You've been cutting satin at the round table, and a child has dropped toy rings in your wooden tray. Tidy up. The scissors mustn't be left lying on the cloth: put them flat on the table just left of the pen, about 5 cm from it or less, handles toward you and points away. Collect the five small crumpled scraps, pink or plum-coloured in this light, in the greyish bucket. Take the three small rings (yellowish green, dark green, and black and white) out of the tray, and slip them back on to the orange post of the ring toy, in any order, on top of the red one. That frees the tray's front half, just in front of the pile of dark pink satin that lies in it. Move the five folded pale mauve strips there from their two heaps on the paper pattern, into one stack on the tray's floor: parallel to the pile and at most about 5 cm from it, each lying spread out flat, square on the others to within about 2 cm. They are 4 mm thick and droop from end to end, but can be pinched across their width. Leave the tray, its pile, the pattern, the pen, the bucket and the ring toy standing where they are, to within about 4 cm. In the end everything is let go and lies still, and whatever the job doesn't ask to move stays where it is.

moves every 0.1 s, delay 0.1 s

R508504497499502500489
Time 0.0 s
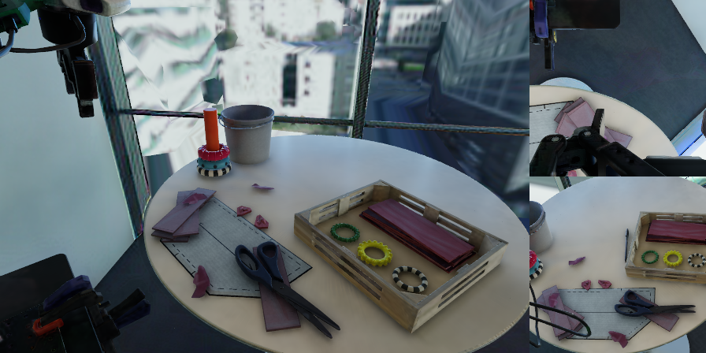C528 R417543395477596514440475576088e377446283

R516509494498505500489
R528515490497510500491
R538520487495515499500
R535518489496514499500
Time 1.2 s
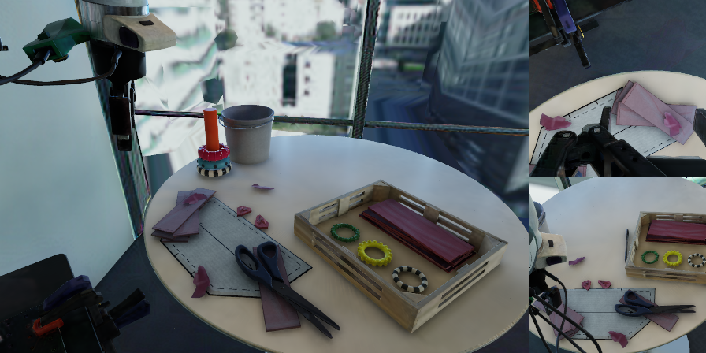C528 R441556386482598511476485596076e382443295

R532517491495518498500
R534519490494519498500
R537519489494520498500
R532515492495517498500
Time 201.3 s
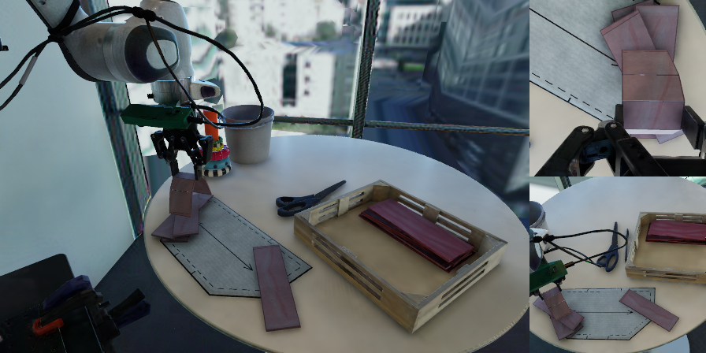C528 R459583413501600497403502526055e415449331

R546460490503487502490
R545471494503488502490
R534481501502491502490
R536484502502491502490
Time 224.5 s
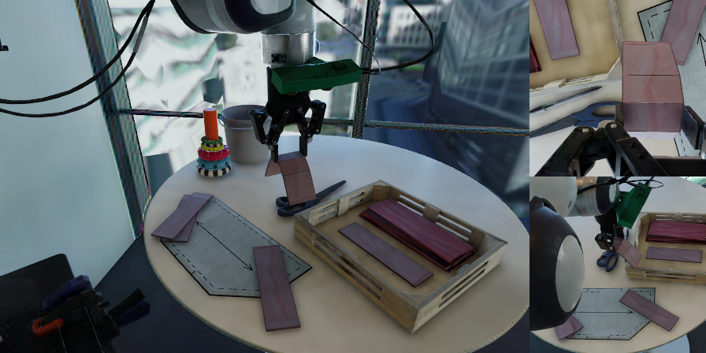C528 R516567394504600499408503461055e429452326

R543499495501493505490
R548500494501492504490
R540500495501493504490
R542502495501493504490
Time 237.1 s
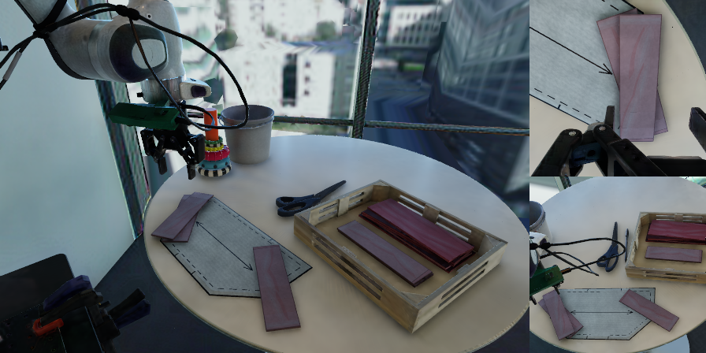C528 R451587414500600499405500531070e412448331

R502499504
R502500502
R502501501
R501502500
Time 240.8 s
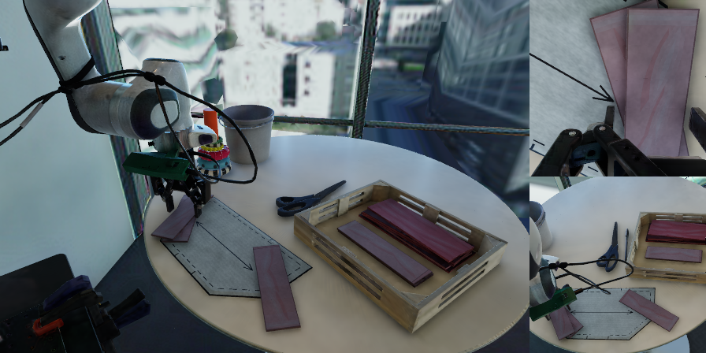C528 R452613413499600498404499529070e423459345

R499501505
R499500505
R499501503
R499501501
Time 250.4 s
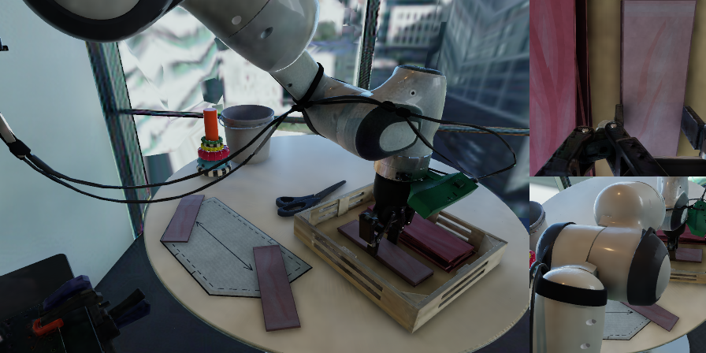C528 R561612382500600500417500444055e465493334

R498498501
R498498500
R498498499
R497499498
R497499498
R497499498
R497499498
R497499498
R497499498
R497499498
R497499498
R497499498
R497499498
R498498499
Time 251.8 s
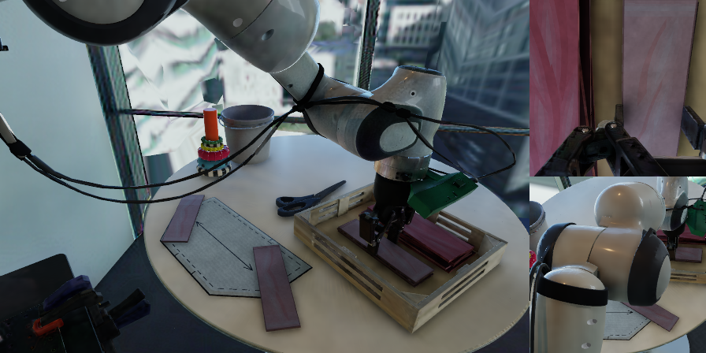C528 R561612383500600500417500444055e465493334

R498498499
R499498499
hold
hold
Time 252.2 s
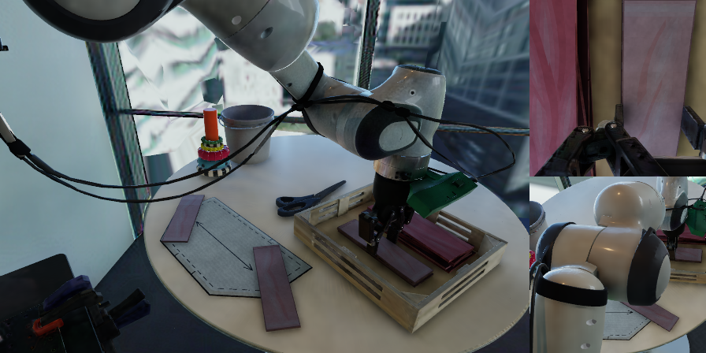C528 R561612383500600500417500444055e465492334

hold
hold
hold
R500500501500500500515
R500500501500500500515
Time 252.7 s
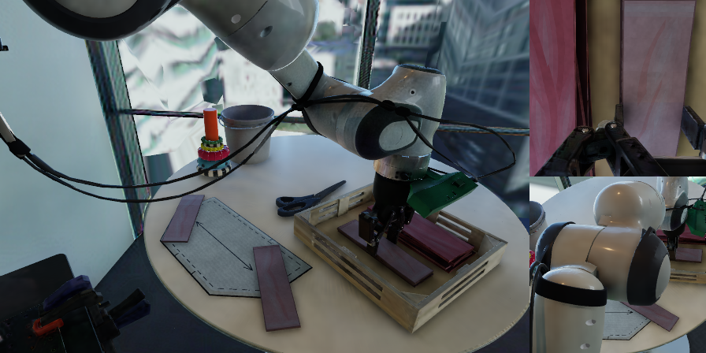C528 R561612382500600500417500444055e465492334

R500500501500500500515
R500500501500500500506
hold
hold
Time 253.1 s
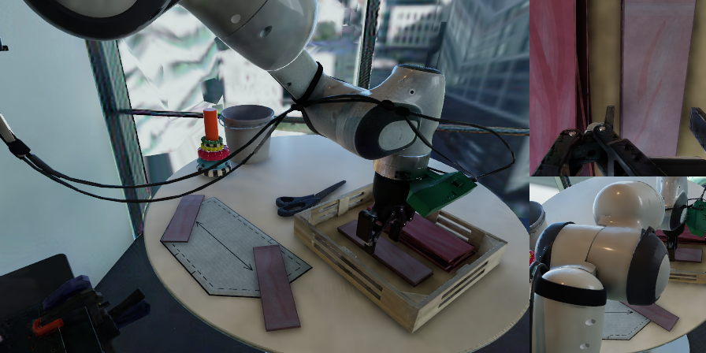C528 R561611383500600500417500444070e465491334

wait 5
R501490500
R501480500
R495463501500502501500
R489449503
R470445508500506500500
R452447512500509500500
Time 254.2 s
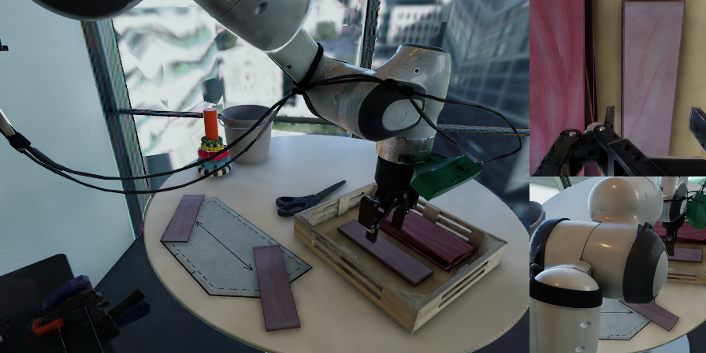C528 R560600384500600500416500446070e461485334

R441461513500510501500
R437473512500509501500
R441483509500508500500
R457491504500506499500
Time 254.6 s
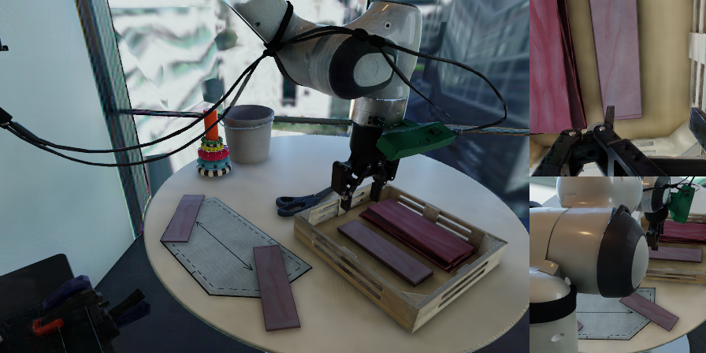C528 R544589389498600499412498453070e453473333

R461494505501507498500
R461495507501507497500
R458495510501508497500
R465495510501506497500
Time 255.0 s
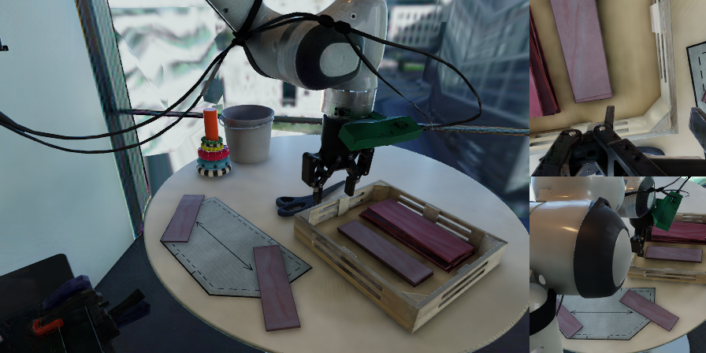C528 R532587391497600498409497460070e446466333

R464494511501506497500
R462495512502506497500
R458495513502507497500
R466496512502505497500
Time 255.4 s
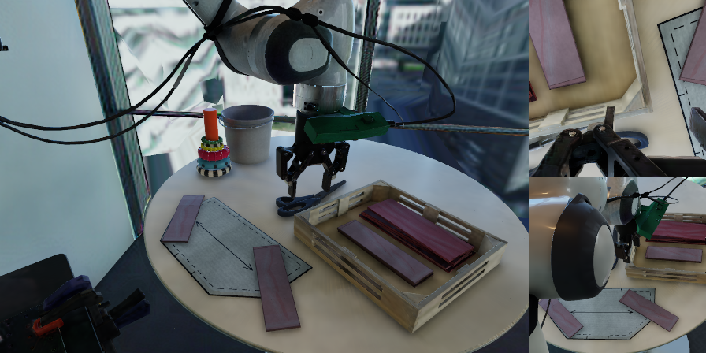C528 R520586393497600498406496466070e439461332

R464496513502506497500
R463497514502506497500
R458498516502507497500
R466498514502505497500
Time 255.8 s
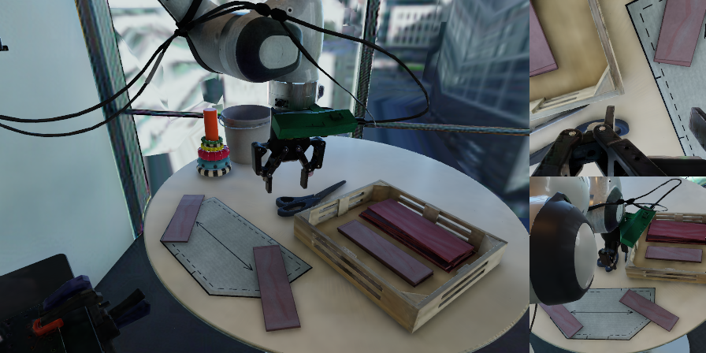C528 R509586396497600498404496472070e434457332

R464498515502506497500
R463498515502506497500
R459499516502507497500
R466499514502505497500
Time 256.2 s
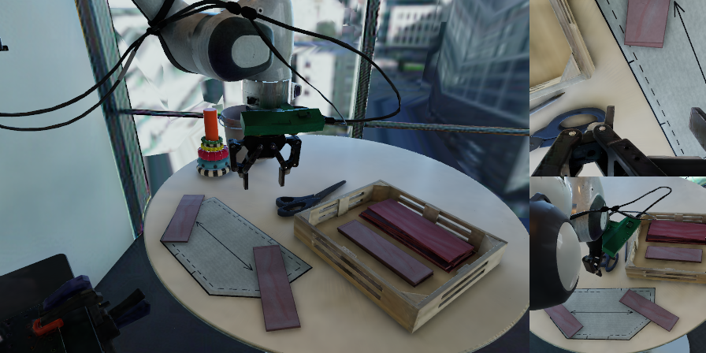C528 R497586399497600498403496478070e428454331

R465499515502505497500
R463499516502506497500
R459499517502507496500
R468499515503505496500
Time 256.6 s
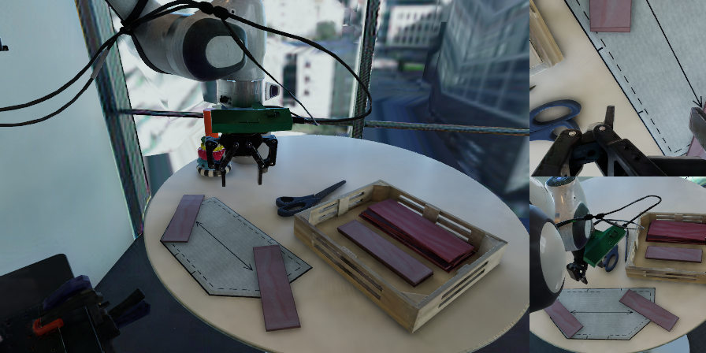C528 R485586402497600497401496485070e424452331

R466499515503505496500
R465499515502505497500
R462500516502506497500
R458500519502506497500
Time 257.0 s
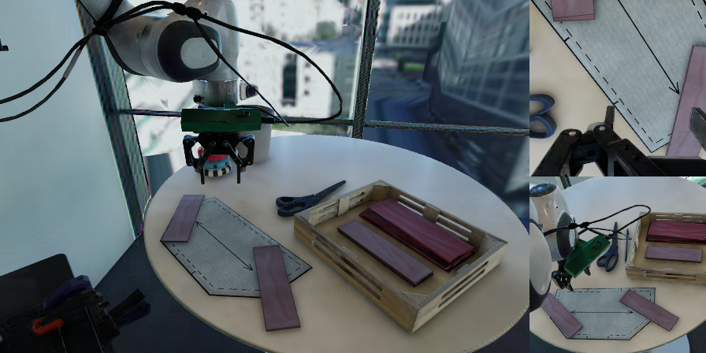C528 R474587405497600498400497491070e420450330

R458501519502506497500
R465500516502505497500
R472500515503503496500
R478499513503502496500
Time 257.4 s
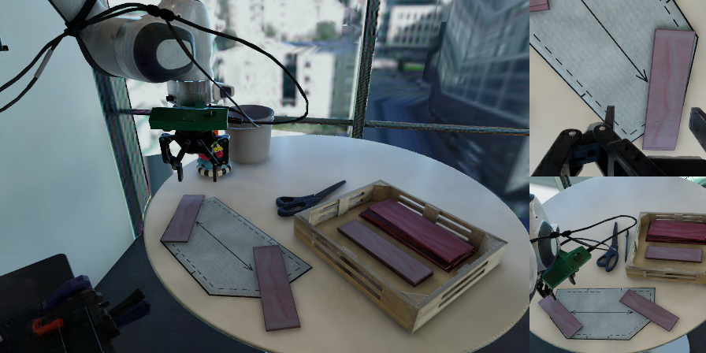C528 R462588409497600497400497497070e416449330

R482499512503501497500
R488499510502500497500
R490499510502500497500
R491499510502500497500
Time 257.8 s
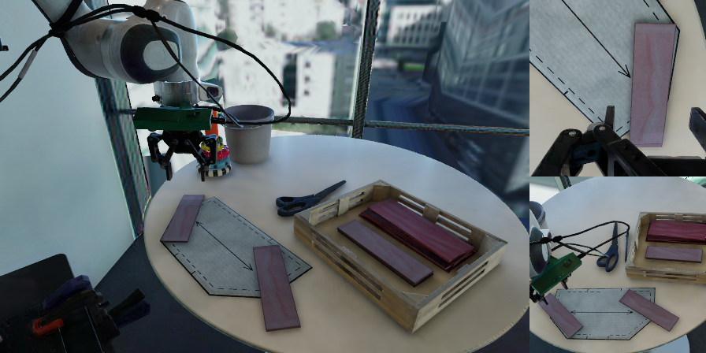C528 R457588410497600498400497499070e414449330

R491499510502500497500
R491499511503500497500
R492499511503499496500
R492499511503499496500
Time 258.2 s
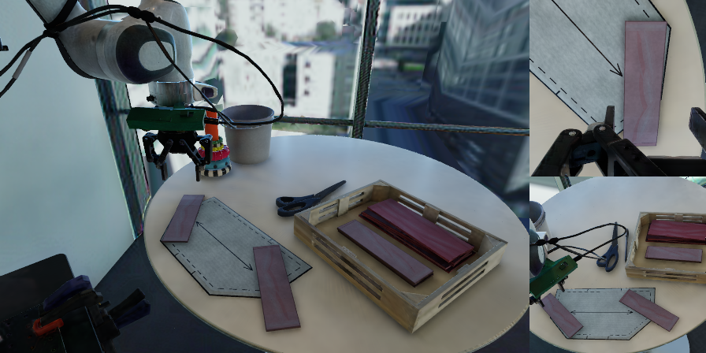C528 R454588411497600498400497501070e413448330

R493498510502499497500
R496498509502499497500
R499498508502499497500
R500498507502499497500
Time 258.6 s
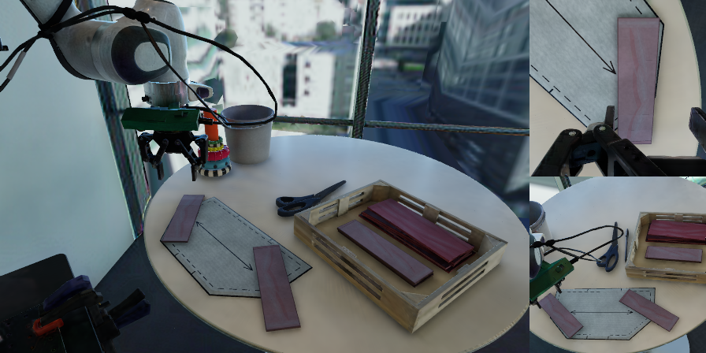C528 R452589411497600498400497501070e413448331

R501498507502498497500
R501498507502498497500
R501498506502498497500
R501499504
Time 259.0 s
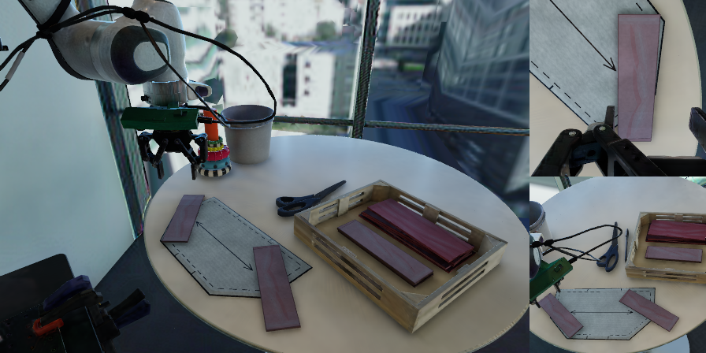C528 R452588413498600499400498500070e413448331

hold
R502500499
R502500499
R502500499
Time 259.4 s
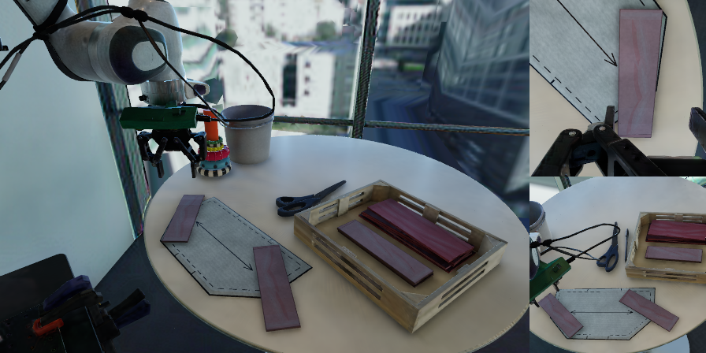C528 R452588413500600500400500499070e413448330

hold
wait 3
R500508500
R501516500
R501531500
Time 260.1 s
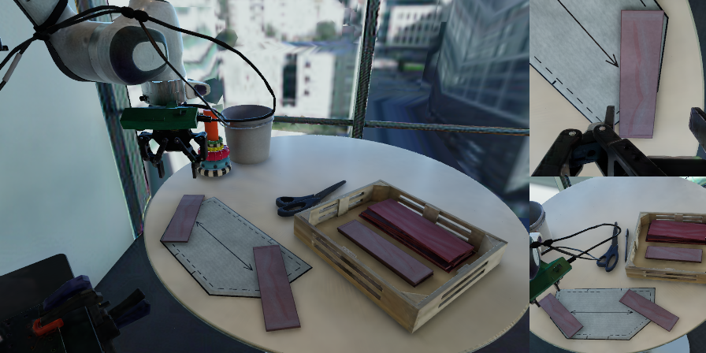C528 R452589413500600500400500499070e414449331

R501544500
R502543501
R502544502
R504540503
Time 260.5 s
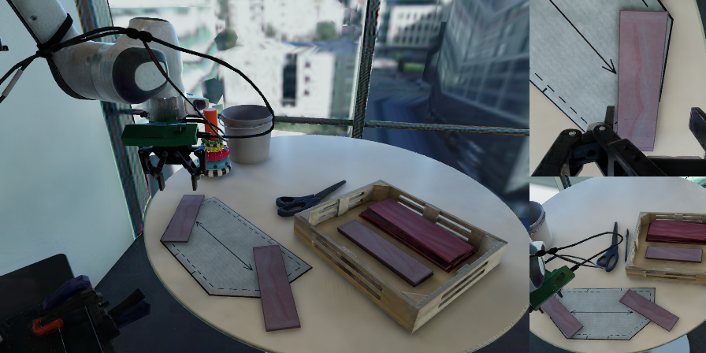C528 R451598412500600500400500498070e417451335

R505535503
R506531504
R506527505
R506520506
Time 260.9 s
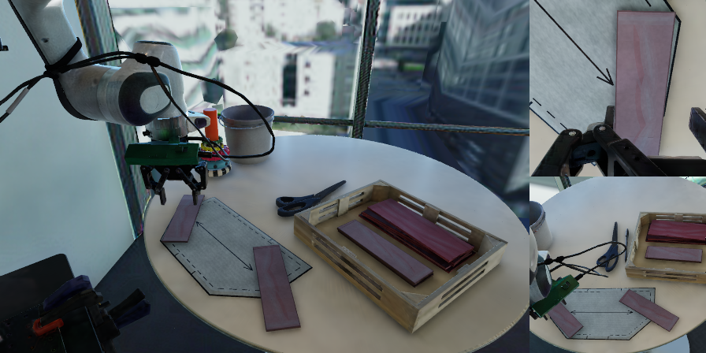C528 R451606411499600500400499499070e420455340

R506517507
R506516507
R506516507
R506517506
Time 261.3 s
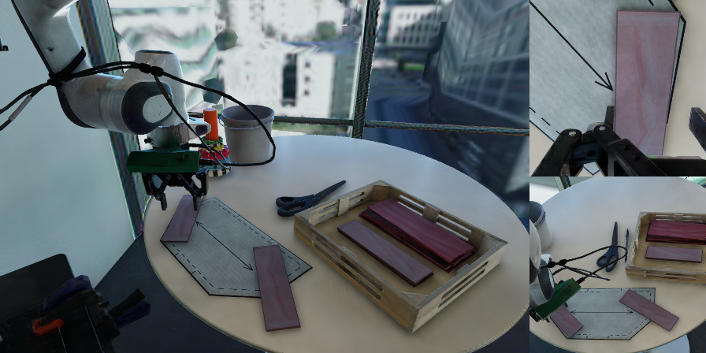C528 R451609411499600501400499499070e422456342

R506518506
R506517506
R506514507
R506512507
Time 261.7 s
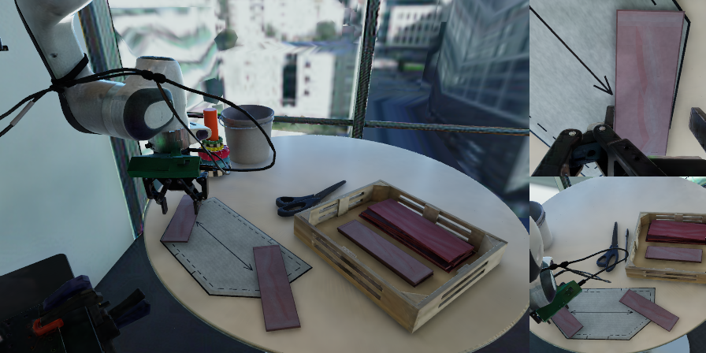C528 R451612411499600501400499499070e423458343

R506509507
R506508506
R506508506
R506508506
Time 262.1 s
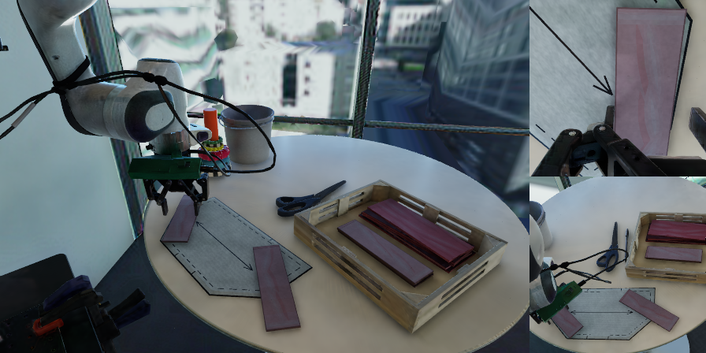C528 R451612412499600501400499499070e423459344

R505507505
R503506504
R502503502
hold
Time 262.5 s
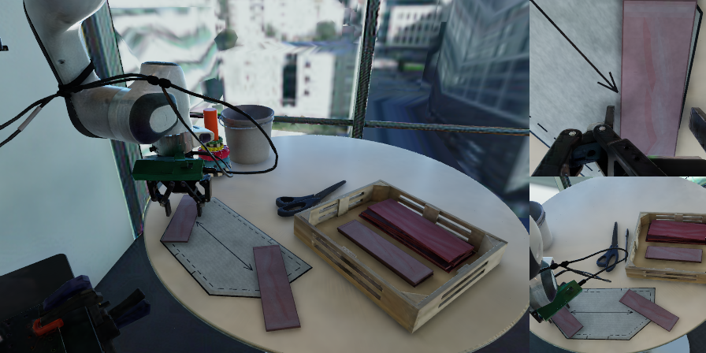C528 R452615413500600500400500499070e424460346

hold
R499498498
R499498498500501500469
R499498498500501500469
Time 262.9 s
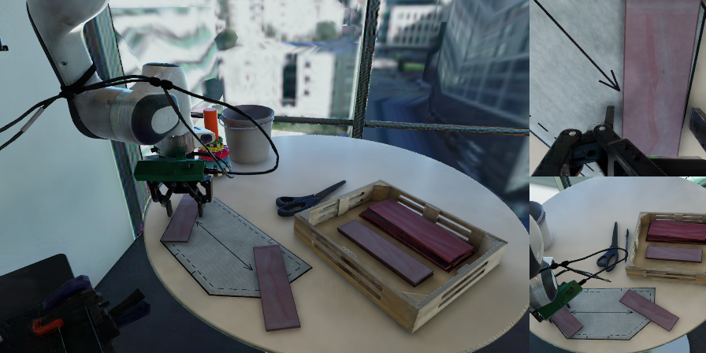C528 R452615413500600500400500500067e424460347

R499498498500501500472
R498499497499500500482
R497499497499500500484
R497499497499500500484
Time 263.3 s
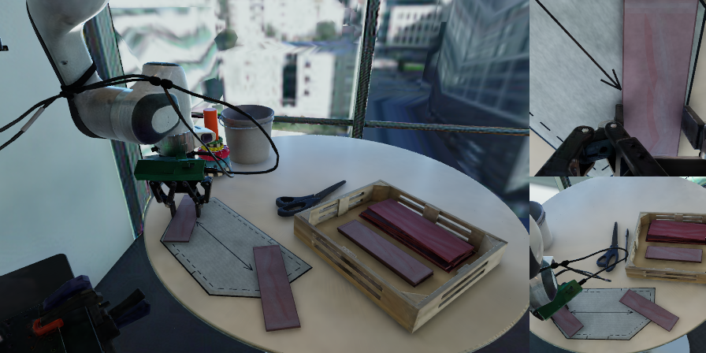C528 R453614414500600500400500500055e424460347

R498499497499500500484
R499499496
R500499496
R500499496
R500499496
R500499497
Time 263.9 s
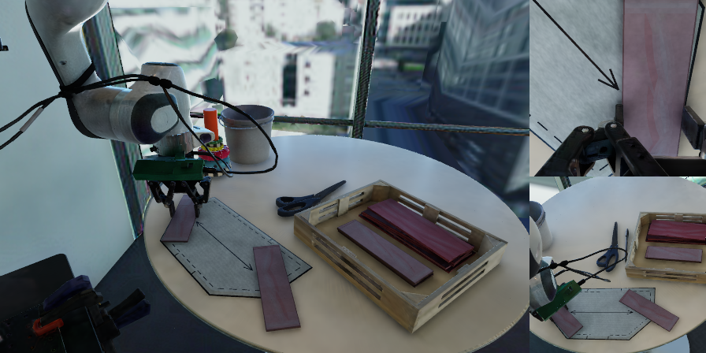C528 R452614413500600500400500500055e424460347

R500499498
hold
hold
hold
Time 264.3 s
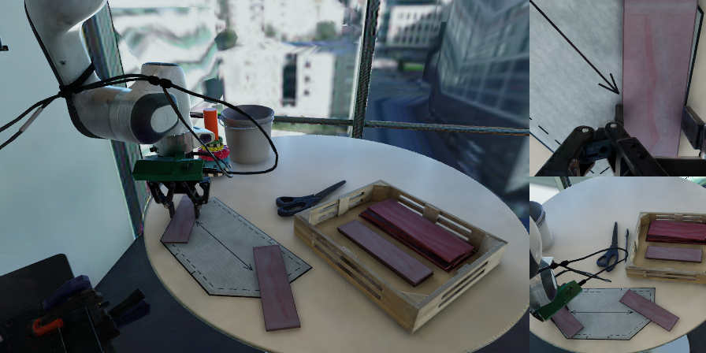C528 R452614413500600499400500500055e423460346

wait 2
R500489501
R500479501
R500459501
R499442501
R503429499501498501490
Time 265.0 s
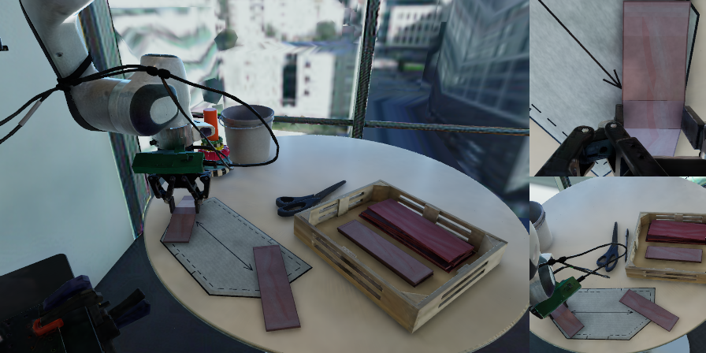C528 R453607413501600498400501500055e420456341

R508421496502496502490
R523425490502493502490
R537432485502490502490
R543450484502489502490
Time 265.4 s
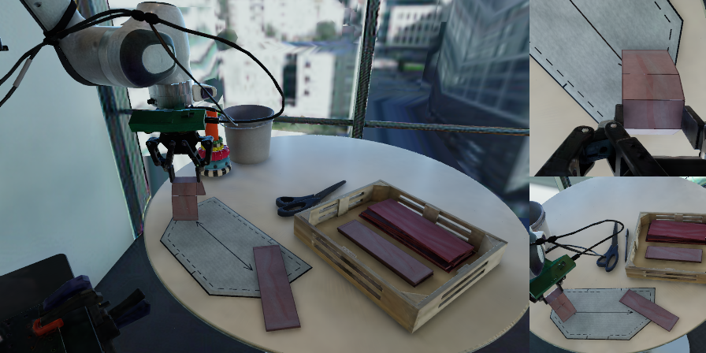C528 R459584411502600498400502497055e414448330

R544464488502490503490
R543475493502490503490
R532485499502492503490
R533489500502492503490
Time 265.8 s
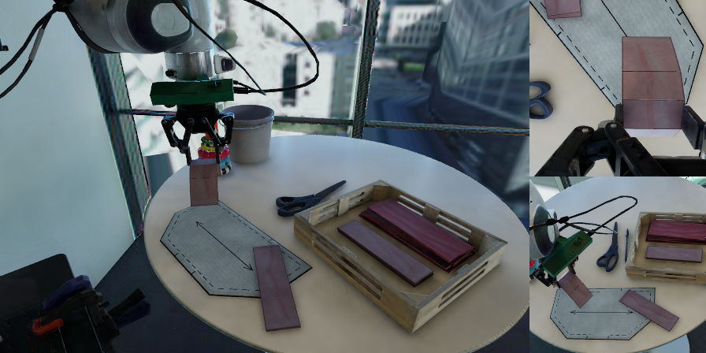C528 R472574405502600498401502490055e412446323

R536489500502492503490
R543488498502491503490
R537491501502492503490
R540494501502492503490
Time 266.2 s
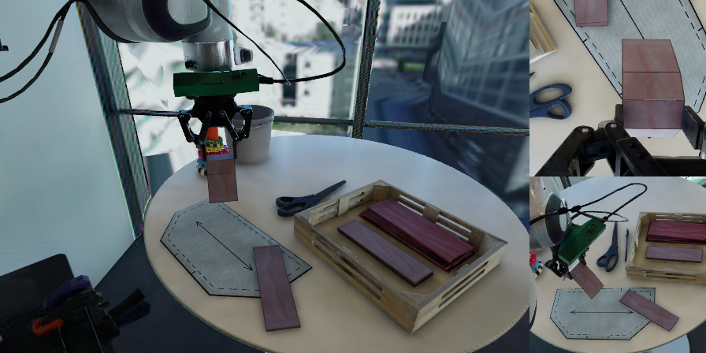C528 R481570401503600498401502484055e413446322

R542496502502492504490
R548497501502491504490
R541499503502492504490
R543501503503492503490
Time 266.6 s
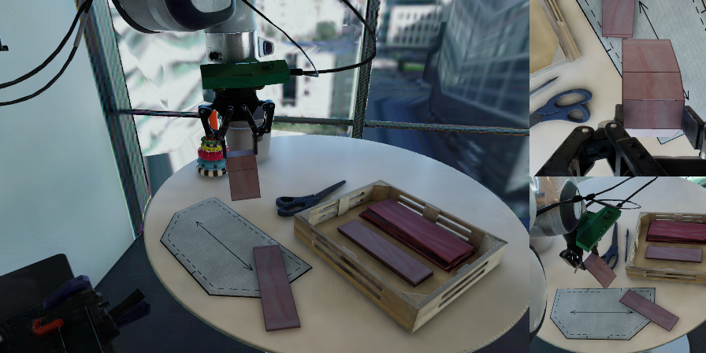C528 R492567398502600498402502479055e416447322

R545502503503492503490
R549501501503491503490
R542502503502492503490
R544503502502492503490
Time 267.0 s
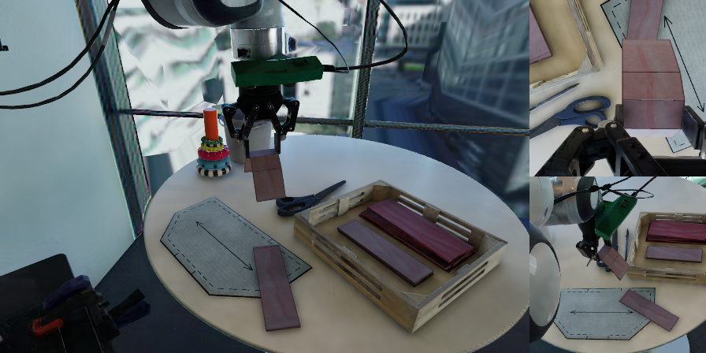C528 R503565395503600498404502473055e421448324

R546504502503492503490
R552504501503491503490
R544505502503492503490
R546506502503492503490
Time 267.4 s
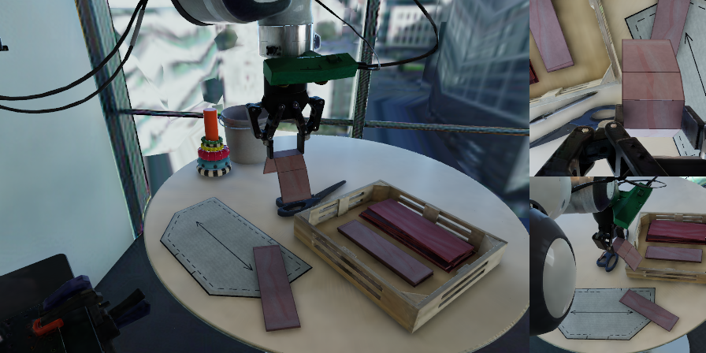C528 R514564392503600497405502468055e426451325

R548508502503492503490
R552508501503491503490
R545508503503492503490
R547511502503492503490
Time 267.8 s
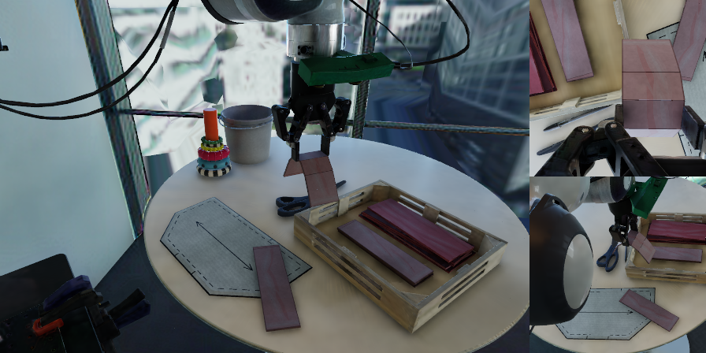C528 R525564388502600497407501463055e432454327

R549513502503491503490
R553515501504491503490
R546514502504492503490
R547519502504492503490
